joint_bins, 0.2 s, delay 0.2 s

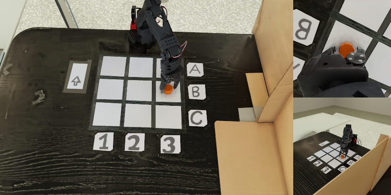R joints -31 23 5 53 -89, 214 125 18, 15 10 -98, 50 -87 -2, 42. Camera 744 71 795, -53 -3 -85, -10 99 3

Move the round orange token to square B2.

129 123 125 136 128 38
